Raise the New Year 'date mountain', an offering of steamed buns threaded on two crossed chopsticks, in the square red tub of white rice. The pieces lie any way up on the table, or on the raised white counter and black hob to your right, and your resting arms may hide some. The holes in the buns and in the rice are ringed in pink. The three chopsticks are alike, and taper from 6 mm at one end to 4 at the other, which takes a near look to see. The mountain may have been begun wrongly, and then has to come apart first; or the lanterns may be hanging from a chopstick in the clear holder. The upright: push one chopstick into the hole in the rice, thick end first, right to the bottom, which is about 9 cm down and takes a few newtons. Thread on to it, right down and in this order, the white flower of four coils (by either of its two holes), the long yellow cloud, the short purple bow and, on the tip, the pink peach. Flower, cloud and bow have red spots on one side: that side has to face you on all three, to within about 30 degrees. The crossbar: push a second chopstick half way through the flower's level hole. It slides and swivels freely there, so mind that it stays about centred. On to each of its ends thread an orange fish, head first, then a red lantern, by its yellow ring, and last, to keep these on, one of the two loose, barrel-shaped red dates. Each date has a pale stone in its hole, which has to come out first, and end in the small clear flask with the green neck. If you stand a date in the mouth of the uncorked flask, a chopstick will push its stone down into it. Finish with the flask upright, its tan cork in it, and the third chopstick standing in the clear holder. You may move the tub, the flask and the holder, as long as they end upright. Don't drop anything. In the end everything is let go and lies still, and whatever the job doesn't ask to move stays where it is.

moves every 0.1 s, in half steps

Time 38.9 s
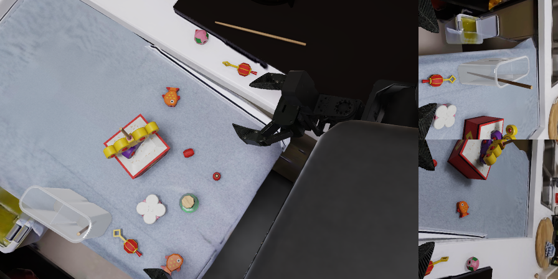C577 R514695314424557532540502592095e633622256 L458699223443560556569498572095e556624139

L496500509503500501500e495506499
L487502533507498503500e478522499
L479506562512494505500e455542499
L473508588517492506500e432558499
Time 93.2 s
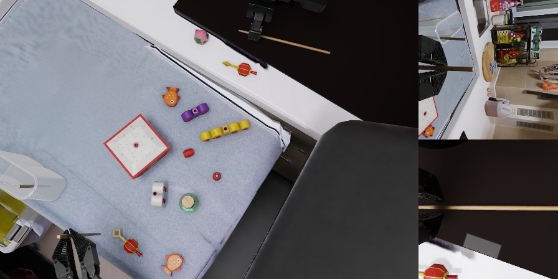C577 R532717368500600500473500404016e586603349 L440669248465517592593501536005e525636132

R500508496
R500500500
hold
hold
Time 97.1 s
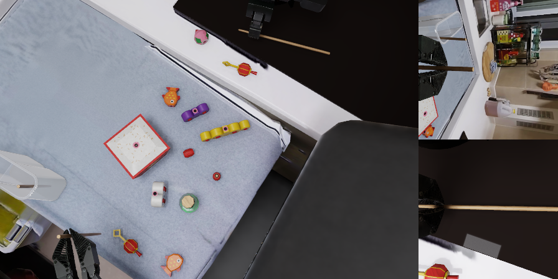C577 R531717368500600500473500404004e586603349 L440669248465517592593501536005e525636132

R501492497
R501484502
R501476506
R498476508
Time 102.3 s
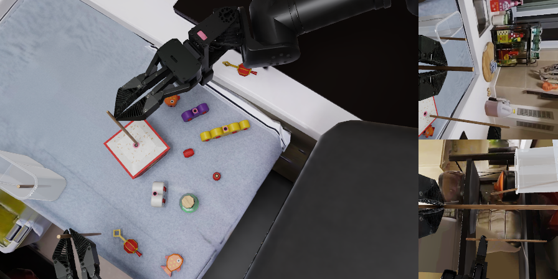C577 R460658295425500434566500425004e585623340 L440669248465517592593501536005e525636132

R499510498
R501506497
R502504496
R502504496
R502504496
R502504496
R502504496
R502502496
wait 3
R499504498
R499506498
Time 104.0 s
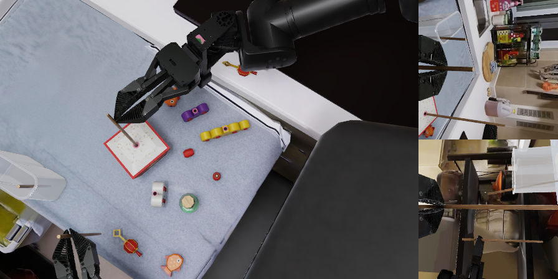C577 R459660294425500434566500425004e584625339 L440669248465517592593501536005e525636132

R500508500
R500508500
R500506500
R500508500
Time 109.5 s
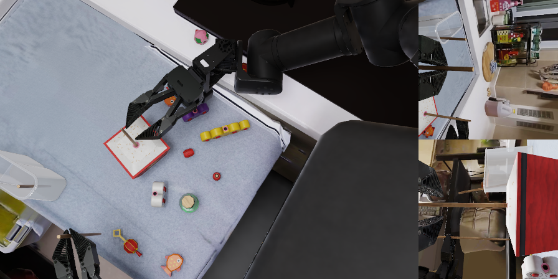C577 R461685295425498434566501425030e575639327 L440669248465517592593501536005e525636132

R536504537
R543502542
R532504530497506490500
R515502514494510482500
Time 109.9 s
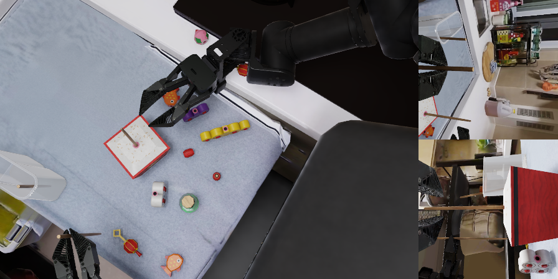C577 R467685302423501436564496423030e581635330 L440669248465517592593501536005e525636132

R508496493486516473500
R505494488480522463500
R508494474477526453500
R506494471474530448500
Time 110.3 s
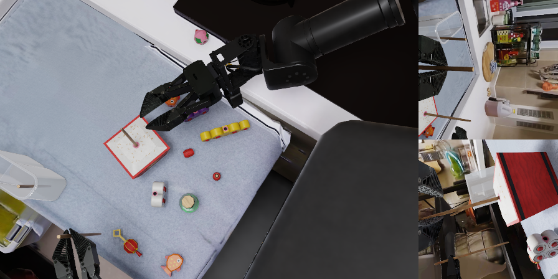C577 R466686300414517452541468415030e591626336 L440669248465517592593501536005e525636132

R507494461473530446500
R506496459474532448500
R502492457475532450500
R498494457472532449500
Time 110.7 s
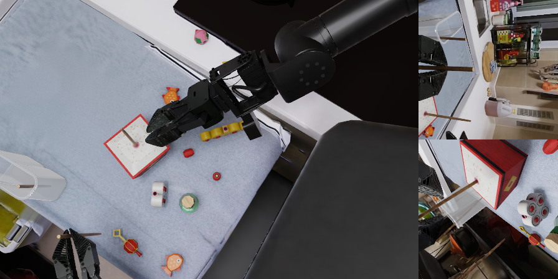C577 R468688293416545469499441419030e594620340 L440669248465517592593501536005e525636132

R496496458473532451500
R494500455473530451500
R493506453473530451500e461548477
R491508454473532451500e453560468
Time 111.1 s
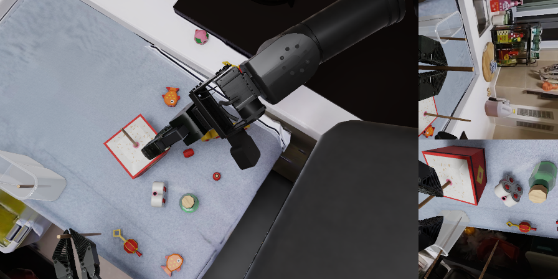C577 R469692286433571477455437437030e587625337 L440669248465517592593501536005e525636132

R494518450471534452500
R495526449472534449500
R495532456472534449500
R492532458471534452500
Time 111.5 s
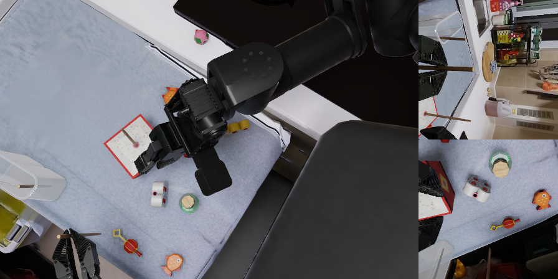C577 R470700278459588475419452466030e576637328 L440669248465517592593501536005e525636132

R495544464472536449500
R495550464474536448500
R493550469475532454500
R494546474477528458500
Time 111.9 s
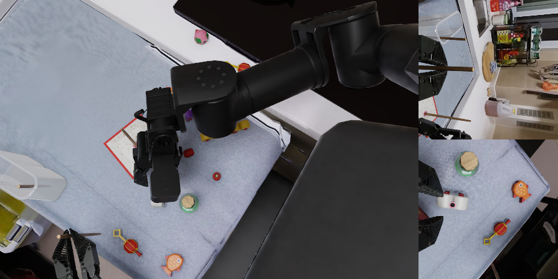C577 R471711271486592465402483495030e563644318 L440669248465517592593501536005e525636132

R495538487483520468500
R492528491488514479500
R496518498494510485500
R497510499497506490500
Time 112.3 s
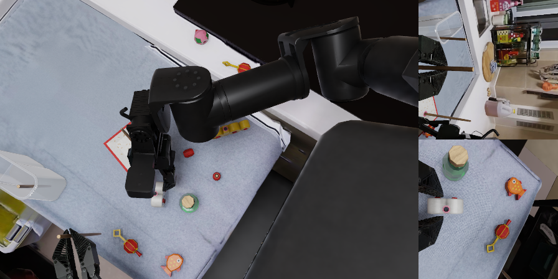C577 R471717269496591458400498506030e557646313 L440669248465517592593501536005e525636132

R496502500
R497498502
R497496502
R497496502
R497496502
R497496502
R497496502
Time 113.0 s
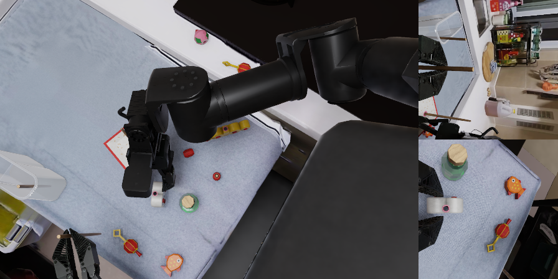C577 R471717269497591458400500507030e556646313 L440669248465517592593501536005e525636132

hold
hold
hold
R502506492500500500517
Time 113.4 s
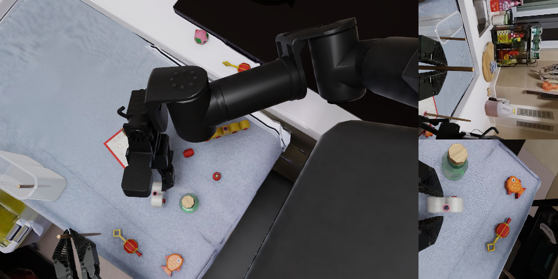C577 R470717269497591458400499507031e556646313 L440669248465517592593501536005e525636132

R504512484500500500517
R506524478501500497513
R509532476501498497505
R506534478
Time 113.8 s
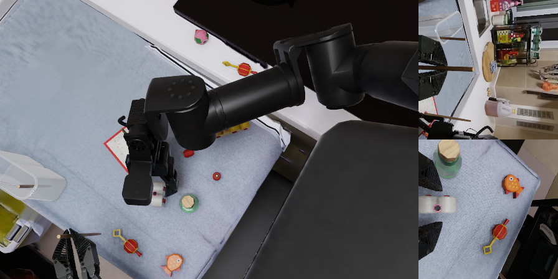C577 R470720266497591458400500506046e555647311 L440669248465517592593501536005e525636132

R505536481
R505528488
R506518490
R504510495e497496507
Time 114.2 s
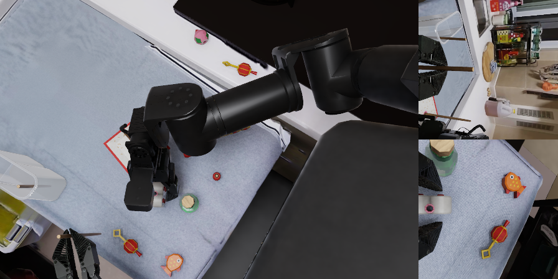C577 R471724263497591458400500506046e554647309 L440669248465517592593501536005e525636132

R505506497e498496508
R503504505
hold
hold
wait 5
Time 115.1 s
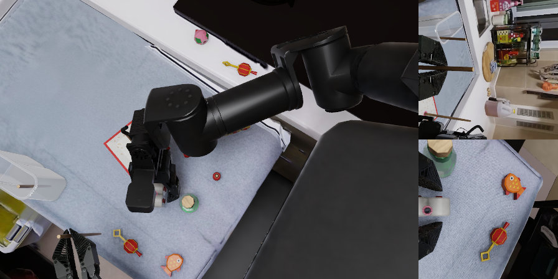C577 R471725263498591458400500506046e554647310 L440669248465517592593501536005e525636132

R500500500500500500460
R500500500500500500460
R500500500500500500463
R500500500500500500473
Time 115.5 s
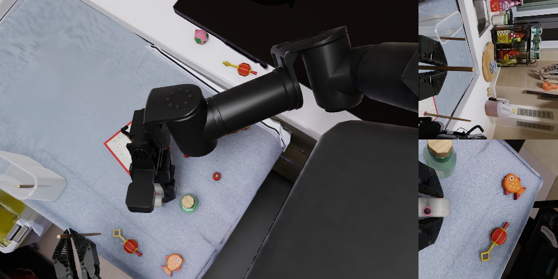C577 R471725263498591458400500506028e554647310 L440669248465517592593501536005e525636132

R500500500500500500473
R500500500500500500473
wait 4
R501486497
R501472495
R503434486
R506406483
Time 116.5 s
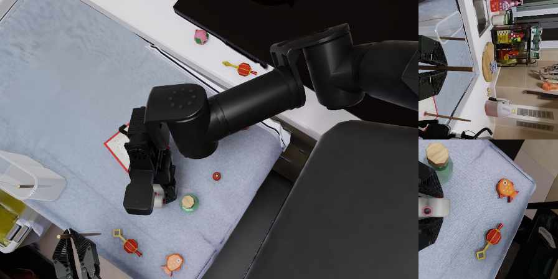C577 R473716262499591458400501506028e555646311 L440669248465517592593501536005e525636132

R502390480
R501390483
R494394494499506503490
R491402505499510503490e476470538
